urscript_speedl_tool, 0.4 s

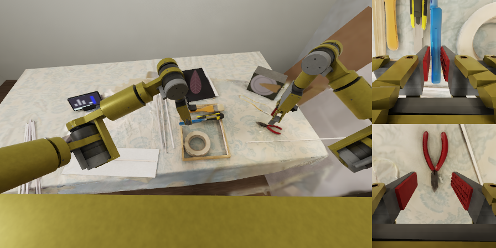R 423 609 431, 0 100 0, -48 0 -88, 53. L 9 615 422, 19 97 14, 20 10 -98, 15. Base. Head 0 55. Camera 684, -1 84 55, 100 1 0

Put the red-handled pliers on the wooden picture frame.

speedl(in_tool([0.000, 0.000, 0.000, 0.00, 0.00, 0.00]), a=5) # right
rq_move(89) # right
speedl(in_tool([0.057, 0.022, 0.071, -0.03, 0.02, 0.22]), a=5) # left
rq_move(255) # left
set_base([0.000, 0.000, -0.003])
set_head([0.00, 0.00])
